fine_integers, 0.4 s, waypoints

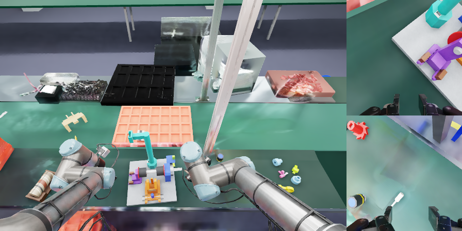R 356 -100 118, 20 -22 -95, -64 71 -30, 61. L 344 350 55, 5 -32 -95, -57 -79 24, 34. Camera -59 10 974, 68 4 -73, 5 -100 0
35556,-10038,11754,-10699,28033,-4264,6052,34372,35013,5468,27097,-8402,2030,3390

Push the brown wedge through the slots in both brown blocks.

37932,-22328,10642,-2934,28890,-5643,6045,33959,38142,5723,28917,-2251,730,3339
